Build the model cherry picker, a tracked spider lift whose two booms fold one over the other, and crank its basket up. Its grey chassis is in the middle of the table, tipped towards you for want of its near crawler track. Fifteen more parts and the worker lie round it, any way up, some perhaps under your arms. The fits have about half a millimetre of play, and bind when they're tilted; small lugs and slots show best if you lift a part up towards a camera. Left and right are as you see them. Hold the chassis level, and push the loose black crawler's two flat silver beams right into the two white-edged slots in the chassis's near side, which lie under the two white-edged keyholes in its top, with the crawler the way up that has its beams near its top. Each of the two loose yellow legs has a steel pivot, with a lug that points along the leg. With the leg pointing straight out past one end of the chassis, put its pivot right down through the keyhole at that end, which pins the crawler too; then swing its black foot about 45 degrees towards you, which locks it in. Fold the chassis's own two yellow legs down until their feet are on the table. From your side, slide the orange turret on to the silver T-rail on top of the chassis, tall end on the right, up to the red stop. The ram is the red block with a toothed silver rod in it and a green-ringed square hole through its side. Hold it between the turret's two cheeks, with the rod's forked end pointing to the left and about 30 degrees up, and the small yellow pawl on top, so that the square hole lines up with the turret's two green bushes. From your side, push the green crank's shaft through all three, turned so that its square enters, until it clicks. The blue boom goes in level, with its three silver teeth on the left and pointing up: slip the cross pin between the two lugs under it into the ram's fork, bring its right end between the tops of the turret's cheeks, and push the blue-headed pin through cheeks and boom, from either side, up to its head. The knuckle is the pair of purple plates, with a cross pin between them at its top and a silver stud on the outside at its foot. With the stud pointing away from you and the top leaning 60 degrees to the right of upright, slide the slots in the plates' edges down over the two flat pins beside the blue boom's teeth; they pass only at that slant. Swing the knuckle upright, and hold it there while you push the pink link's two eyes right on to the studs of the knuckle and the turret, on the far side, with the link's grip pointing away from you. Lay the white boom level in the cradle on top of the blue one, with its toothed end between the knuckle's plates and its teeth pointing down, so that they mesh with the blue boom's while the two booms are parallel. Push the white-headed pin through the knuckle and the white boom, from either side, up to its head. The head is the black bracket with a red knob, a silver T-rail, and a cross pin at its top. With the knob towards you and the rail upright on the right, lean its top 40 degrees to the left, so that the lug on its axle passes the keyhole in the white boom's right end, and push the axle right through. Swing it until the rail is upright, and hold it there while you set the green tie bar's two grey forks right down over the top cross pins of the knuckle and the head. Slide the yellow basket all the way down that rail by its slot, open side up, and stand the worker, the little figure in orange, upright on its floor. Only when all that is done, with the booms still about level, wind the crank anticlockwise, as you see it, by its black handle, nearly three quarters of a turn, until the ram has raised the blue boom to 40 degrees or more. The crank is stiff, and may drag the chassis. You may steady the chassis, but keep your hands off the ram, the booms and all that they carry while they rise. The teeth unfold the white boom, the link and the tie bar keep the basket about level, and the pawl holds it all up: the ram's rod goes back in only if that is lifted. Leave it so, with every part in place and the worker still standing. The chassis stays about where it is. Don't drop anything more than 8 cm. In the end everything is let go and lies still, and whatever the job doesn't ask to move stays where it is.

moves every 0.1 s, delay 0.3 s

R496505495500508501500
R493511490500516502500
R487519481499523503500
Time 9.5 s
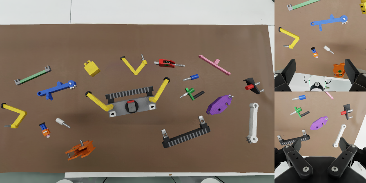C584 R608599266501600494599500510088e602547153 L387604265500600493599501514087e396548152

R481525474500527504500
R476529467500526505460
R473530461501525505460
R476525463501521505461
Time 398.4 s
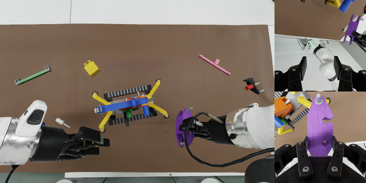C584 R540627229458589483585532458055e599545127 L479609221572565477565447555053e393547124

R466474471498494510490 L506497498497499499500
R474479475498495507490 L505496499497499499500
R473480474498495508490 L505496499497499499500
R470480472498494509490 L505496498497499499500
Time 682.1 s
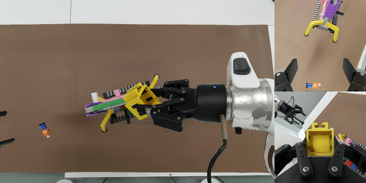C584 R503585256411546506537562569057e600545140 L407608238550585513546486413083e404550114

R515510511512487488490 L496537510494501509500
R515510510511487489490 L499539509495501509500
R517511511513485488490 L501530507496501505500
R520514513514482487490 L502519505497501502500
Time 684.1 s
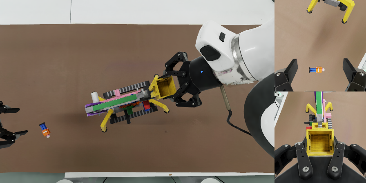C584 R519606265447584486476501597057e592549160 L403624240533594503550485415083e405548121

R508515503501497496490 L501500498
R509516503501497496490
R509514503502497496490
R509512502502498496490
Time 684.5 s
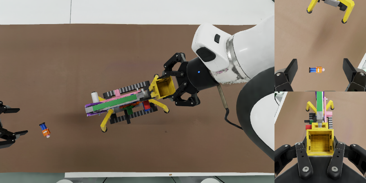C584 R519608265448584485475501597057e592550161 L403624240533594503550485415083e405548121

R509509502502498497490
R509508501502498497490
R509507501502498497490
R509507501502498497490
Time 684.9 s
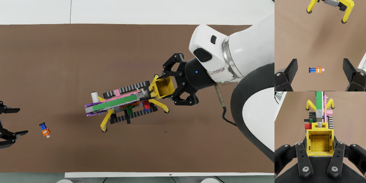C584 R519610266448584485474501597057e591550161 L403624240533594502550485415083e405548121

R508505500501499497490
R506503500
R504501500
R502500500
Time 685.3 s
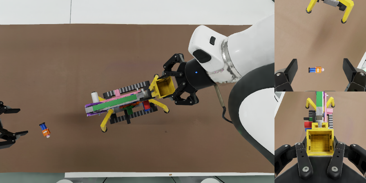C584 R520612266450585485473501596057e591550161 L403624240533594502550484415083e405548121

hold
hold
hold
hold
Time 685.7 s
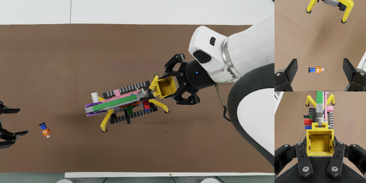C584 R521612266451586486473501596057e592550161 L403624240534594502550484415083e404548121

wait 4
R500502499
R499505498501501501490
R499507499
R499508499
R499506498
R499504497
R500503497
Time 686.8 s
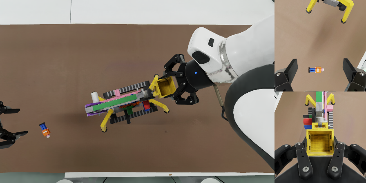C584 R521614266451586486474501596057e592550161 L403624240534594502550484415083e404548121

R501504498
R501505498500500503490
R501506498500500504490
R500505498500500504490
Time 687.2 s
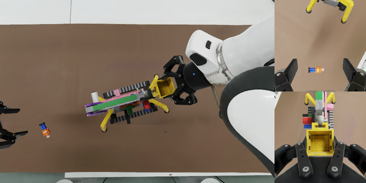C584 R521616266451586486474501596057e592550161 L403624240534594502550484415083e404548121

R500502499499501504490
R499499499499501504490
R499498499499501504490
R498498499499501504490
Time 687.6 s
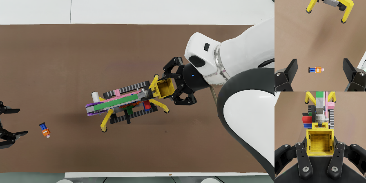C584 R521618266452586486473500596057e592550161 L403624240534594502550484415083e404548121

R498498499499501504490
R499498499500501504490
R499498499
R499497499
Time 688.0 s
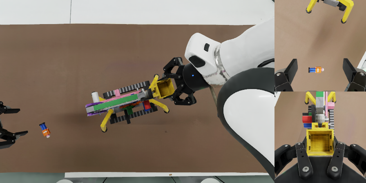C584 R521618266450586486473501596057e592550161 L403624240534594502550484415083e404548121

R499497499
R499497499
R499498500
hold
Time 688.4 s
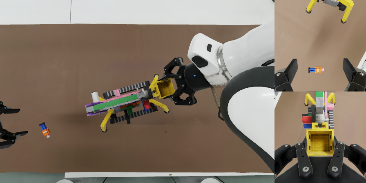C584 R521618266448584486474500596057e592550161 L403624239534594502550484415083e404548121

hold
hold
hold
R500502500
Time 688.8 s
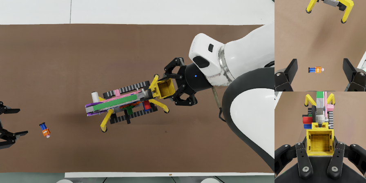C584 R521617266448584486474499597057e592550160 L403624239533594502550484415083e404548121

R500503500
R501504500500501501490
R501505499
R501507499501501500490
R500508499501501498490
R500510499500500498490
R500511499499500498490
R500508500
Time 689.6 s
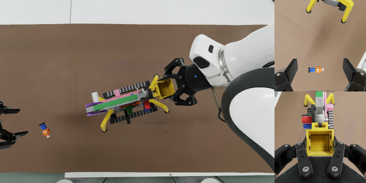C584 R521619266447584487475499597057e592550160 L403624239533594502550484415083e405548121

R500509501499499499490
R500511501
R500511502499499500490
R499513502
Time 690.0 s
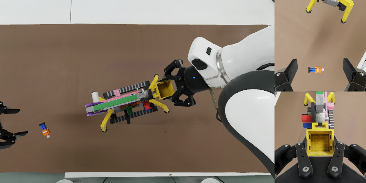C584 R521620265447584487475500597057e592549160 L403624239533594502550484415083e405548121

R499514502500498501490
R499513502
R499515501500499499490
R499517501501499498490
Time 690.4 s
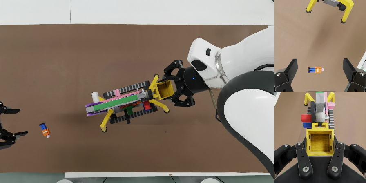C584 R521622265446583487475499597057e592549160 L403624239533594502550484415083e405548121

R499519500500500497490
R499519500500500497490
R499518500
R499518500499499498490
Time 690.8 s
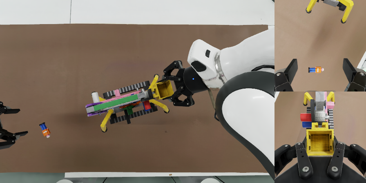C584 R521624265446583487475498597057e592549160 L403624239533594502550484415083e405548121

R499515500
R499513501
R498511502
R498510502
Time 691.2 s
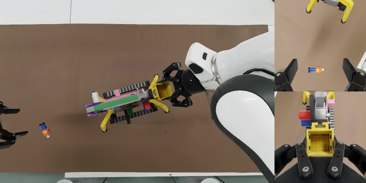C584 R521626265446583488475499597057e592550160 L403624239533594502550484415083e405548121

R498509502
R498509502
R498509502
R498508502
R499506502
R499505501
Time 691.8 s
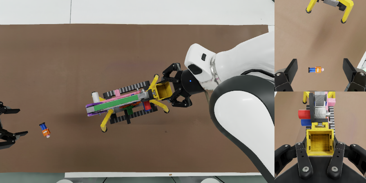C584 R521627265447584487475499597057e592550160 L403624239533594502550484415083e405548121

R499505501
R500502500 L498501500497493501500
R500499500500500500490 L496503500493486502500
R500499500500500500514 L492506499491481503500
R500500500500500500515 L489508498489479504500
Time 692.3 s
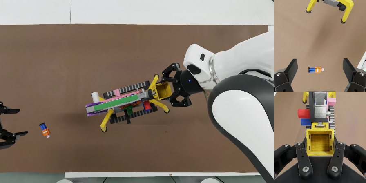C584 R521628265447584487475499597057e592550160 L403624239533594502551484416083e405548121

R505492501500500500515 L484512497488478506460
R510484502500500500511 L481515497487478507460
R517471504 L478518496487478507460
R522460505 L477520497487478507477
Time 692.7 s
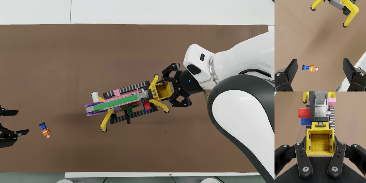C584 R521628265447584487475499597071e592550160 L402625239532595502568478430082e405548121

R532454504500504499500 L476521497487480507494
R539453501501508497500 L477521498488481507500
R540459498501509496500 L479519499490484507500
R545469491499512494500 L480519499491485507500
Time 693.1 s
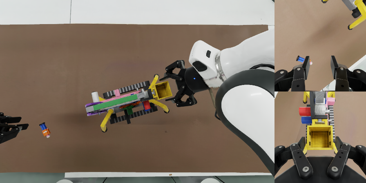C584 R525623267446583487475499597071e593549160 L398629237529596499584474452042e406548123

R549479486497514492500 L480520499492486507500
R552487483496516492500 L479521499492486507500
R554494479495517492500 L479522500492486507500
R554498477494517492500 L479523500492485507500
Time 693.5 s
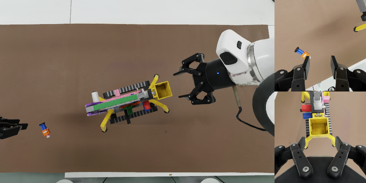C584 R536615268447584493484499599071e596548155 L394633236526597495592474470042e407548125

R554500476494517492500 L479524500493486507500
R553502475494517492500 L479525500493485507500
R553503475494518492500 L479526499493485508500
R551504475495517493500 L480526499493486508500
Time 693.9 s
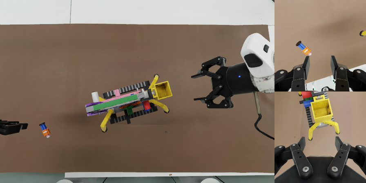C584 R550616265451587495499505600071e600546149 L390638235523597493596476487042e407547127

R550505475495518492500 L481527498492485508500
R550506476495518492500 L481528498492484508500
R545505478495517492500 L482527498493486507500
R545507479495519491500 L482531498493484508500
